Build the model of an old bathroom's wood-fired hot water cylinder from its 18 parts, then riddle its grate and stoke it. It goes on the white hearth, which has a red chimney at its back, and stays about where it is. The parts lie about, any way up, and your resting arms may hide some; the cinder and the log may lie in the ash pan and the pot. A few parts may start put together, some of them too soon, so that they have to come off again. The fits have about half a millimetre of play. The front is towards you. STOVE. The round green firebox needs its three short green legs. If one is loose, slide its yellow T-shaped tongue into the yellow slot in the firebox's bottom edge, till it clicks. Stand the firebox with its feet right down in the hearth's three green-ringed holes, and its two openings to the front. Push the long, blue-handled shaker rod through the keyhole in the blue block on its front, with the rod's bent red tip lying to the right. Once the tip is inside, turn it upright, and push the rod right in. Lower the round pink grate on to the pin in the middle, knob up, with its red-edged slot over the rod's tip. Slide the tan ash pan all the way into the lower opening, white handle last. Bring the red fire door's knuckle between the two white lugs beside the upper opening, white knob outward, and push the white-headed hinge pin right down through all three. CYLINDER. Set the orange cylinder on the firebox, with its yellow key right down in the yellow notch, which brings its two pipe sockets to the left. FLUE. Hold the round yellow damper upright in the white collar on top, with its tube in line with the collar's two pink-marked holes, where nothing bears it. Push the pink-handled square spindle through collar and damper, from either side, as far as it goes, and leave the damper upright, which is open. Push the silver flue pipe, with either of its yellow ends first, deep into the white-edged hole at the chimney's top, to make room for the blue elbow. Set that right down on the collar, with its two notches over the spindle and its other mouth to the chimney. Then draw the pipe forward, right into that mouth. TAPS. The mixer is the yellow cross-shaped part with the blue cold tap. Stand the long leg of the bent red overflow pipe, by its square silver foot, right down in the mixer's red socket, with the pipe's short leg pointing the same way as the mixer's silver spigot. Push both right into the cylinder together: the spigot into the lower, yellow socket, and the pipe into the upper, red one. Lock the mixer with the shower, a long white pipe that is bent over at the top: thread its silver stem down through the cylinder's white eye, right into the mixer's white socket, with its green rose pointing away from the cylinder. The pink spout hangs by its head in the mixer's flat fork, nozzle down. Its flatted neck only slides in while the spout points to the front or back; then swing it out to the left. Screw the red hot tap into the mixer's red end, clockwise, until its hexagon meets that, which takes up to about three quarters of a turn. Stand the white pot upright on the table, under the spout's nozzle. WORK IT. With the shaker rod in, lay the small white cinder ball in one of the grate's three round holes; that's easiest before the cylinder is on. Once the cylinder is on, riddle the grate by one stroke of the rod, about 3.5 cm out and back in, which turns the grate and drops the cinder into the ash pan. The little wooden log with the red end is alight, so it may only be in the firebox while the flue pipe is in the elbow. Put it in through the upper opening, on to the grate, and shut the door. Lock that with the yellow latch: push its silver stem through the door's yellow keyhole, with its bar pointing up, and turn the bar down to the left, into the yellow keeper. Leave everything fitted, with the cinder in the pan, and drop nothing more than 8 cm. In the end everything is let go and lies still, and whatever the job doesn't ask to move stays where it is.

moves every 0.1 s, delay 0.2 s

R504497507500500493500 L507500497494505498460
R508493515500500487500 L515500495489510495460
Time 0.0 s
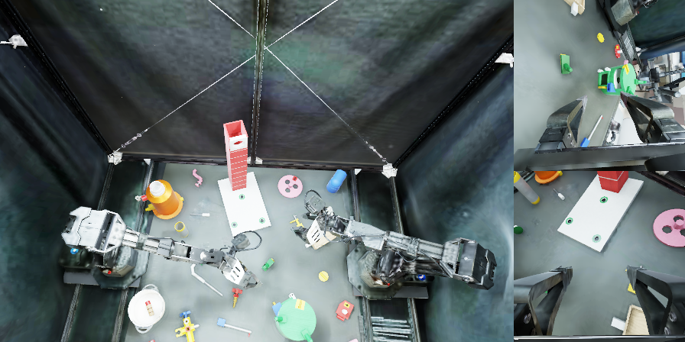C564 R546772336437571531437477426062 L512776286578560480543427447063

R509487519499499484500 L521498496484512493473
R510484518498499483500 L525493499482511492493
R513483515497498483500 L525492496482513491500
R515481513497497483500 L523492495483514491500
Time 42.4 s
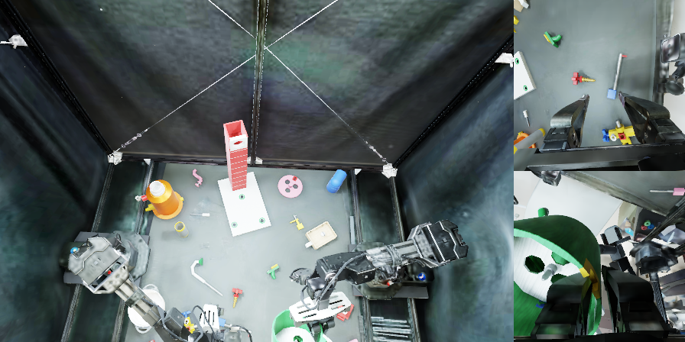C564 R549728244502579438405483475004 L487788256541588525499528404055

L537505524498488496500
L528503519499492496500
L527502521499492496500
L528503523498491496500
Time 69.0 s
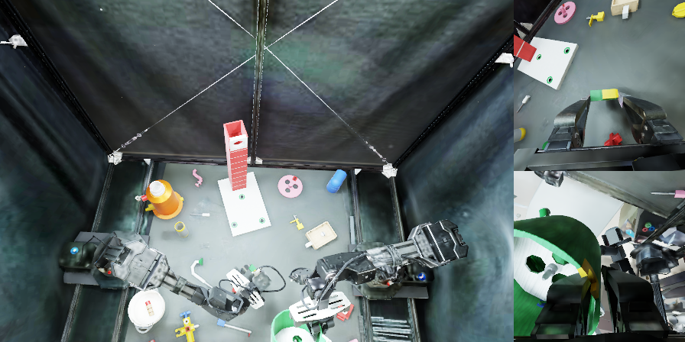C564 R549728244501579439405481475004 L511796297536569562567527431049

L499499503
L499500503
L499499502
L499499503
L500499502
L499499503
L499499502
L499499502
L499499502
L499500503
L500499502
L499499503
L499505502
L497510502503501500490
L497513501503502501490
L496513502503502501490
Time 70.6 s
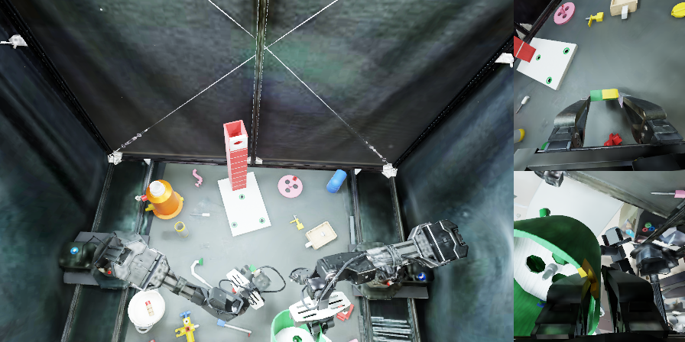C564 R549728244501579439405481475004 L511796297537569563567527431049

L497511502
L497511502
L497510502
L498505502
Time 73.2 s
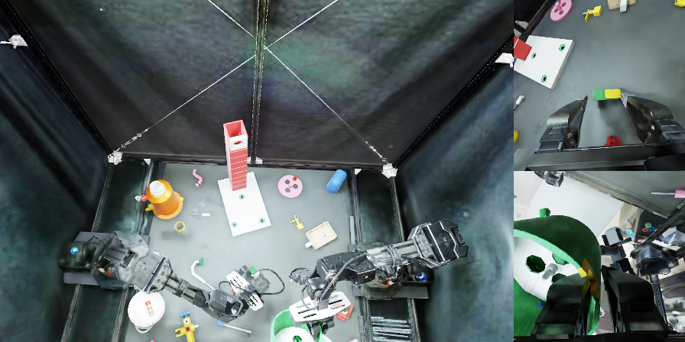C564 R549728244501579439405481475004 L510800295537568563566529430062

L492458490497515499488
L495460500497519499500
L496464504496521499500
L496468507496521499500
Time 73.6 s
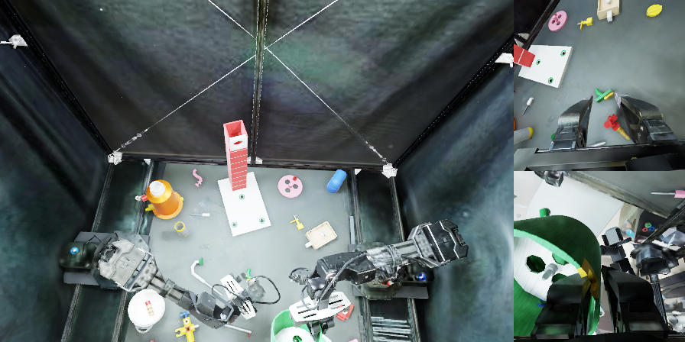C564 R549728244501579439405481475004 L507788288545570555555527421041

L497474510495520499500
L497478510495520499500
L498483511495520499500
L498486510495521499500
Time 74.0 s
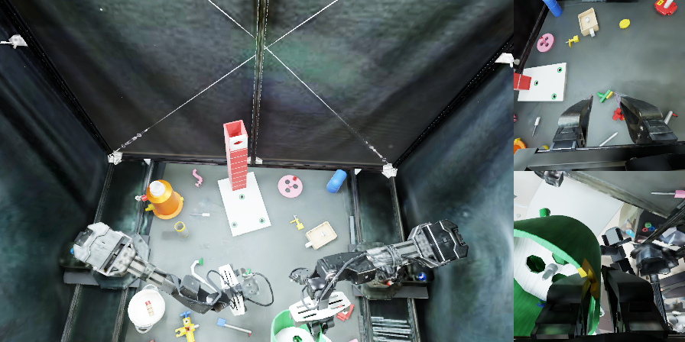C564 R549728244501579439405481475004 L506778288557572539534523409041

L498492512494520499500
L498495511494519499500
L498499511495516499500
L498501510495514499500
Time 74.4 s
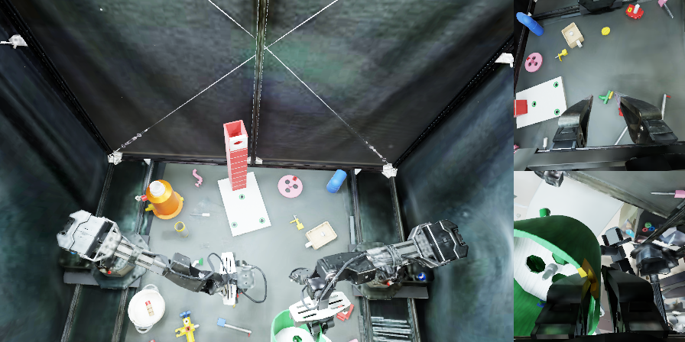C564 R549728244501579439405481475004 L506773290565574516504517402041

L498503508495512500500
L498504508495510500500
L498505508495508500500
L498506507495506500500
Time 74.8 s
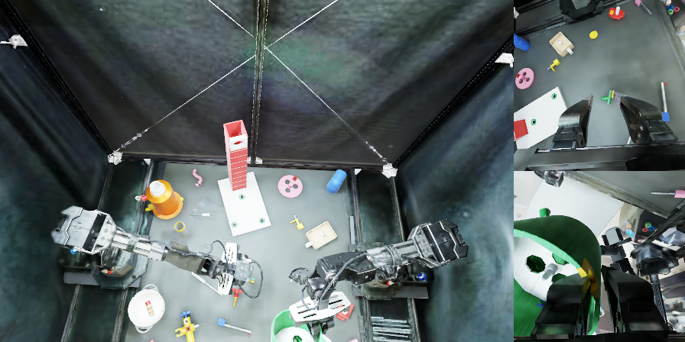C564 R549728244501579439405481475004 L506772293567574500484515402041

L497509507495506500500
L496511507495506501500
L498511508495506501500
L497512508495505502500
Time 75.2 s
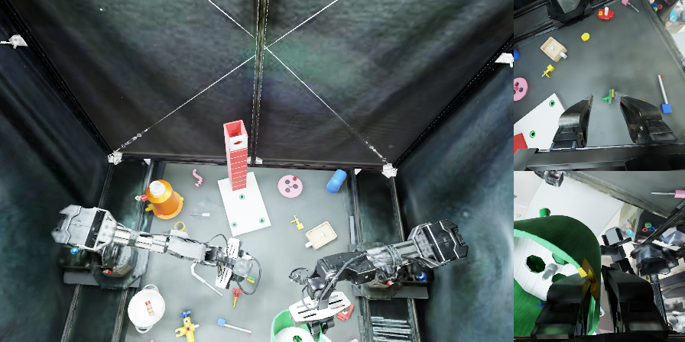C564 R549728244501579439405481475004 L506774294566574489471512405041

L496516508495506502500
L496518508495508502500
L498519510494510502500
L500519511494511502500
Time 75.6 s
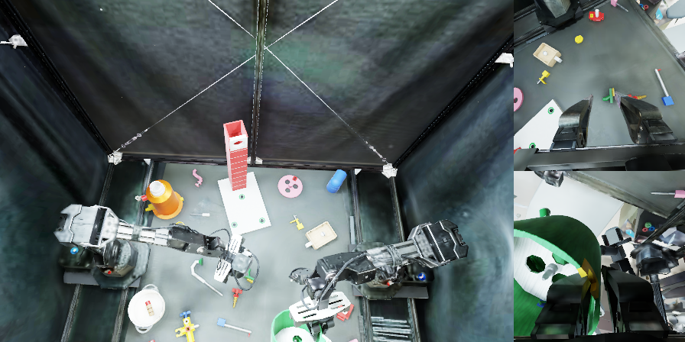C564 R549728244501579439405481475004 L506775295565573479459510409041

L501522511493513501500
L501522511494513501500
L501518509494510501500
L501516507495507501500
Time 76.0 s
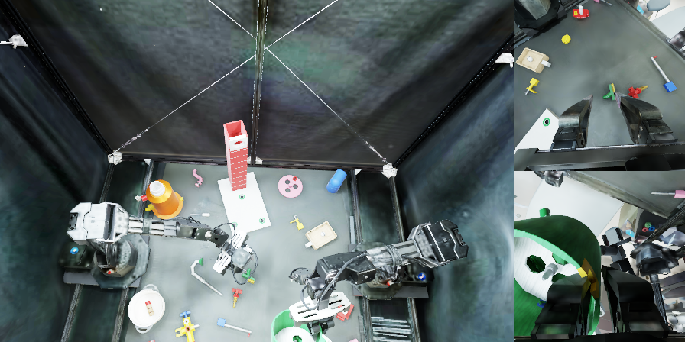C564 R549728244501579439405481475004 L505782298558573465443506418041

L500515505496507501500
L500514505497506501500
L499512505498505501500
L500511505498504501500
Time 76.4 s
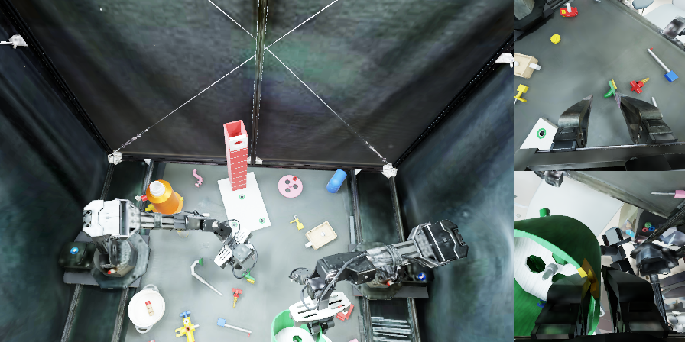C564 R549728244501579439405481475004 L505787299553572455433502425041

L500510506498504501500
L500509505498503501500
L499507505
L497504502
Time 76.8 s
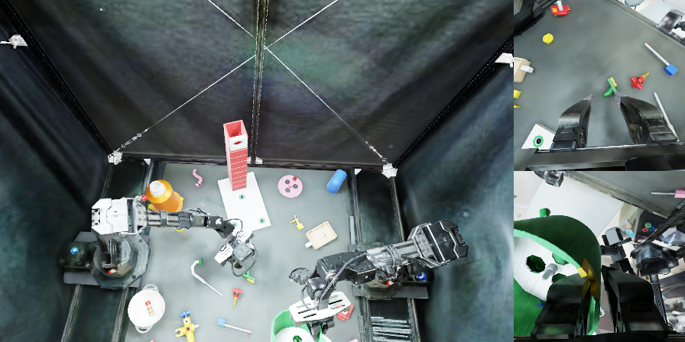C564 R549728244501579439405481475004 L505790300549571450428501430041

L498503502
L498503502
L498503502
L497503502
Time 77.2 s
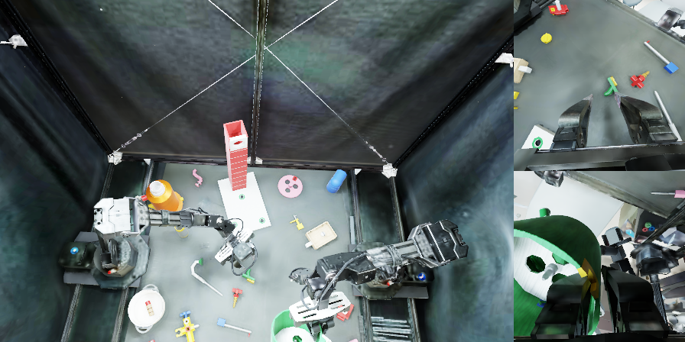C564 R549728244501579439405481475004 L505791300549571449428501431041

L497503502
L498503503
L498502502
L497503502
L498502502
L498503502
L498503503
L498503502
L498503502
L498503501
L498503501
L500499497496495505510
L501495494492490510510
L502493491490488513506
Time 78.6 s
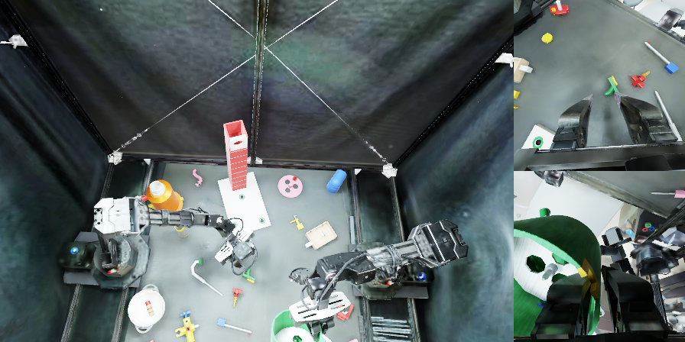C564 R549728244501579439405481475004 L505791301549571449429500430043

L503492490490488513500
L502492489491488513500
L501494490491488514500
L501494490492488514500
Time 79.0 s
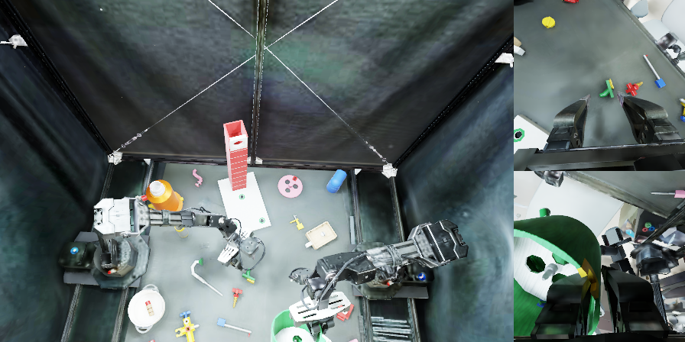C564 R549728244501579439405481475004 L506789299546573449443479420050

L501495491493488513500
L501497491493487514500
L501499491493487514500
L501499492494487514500
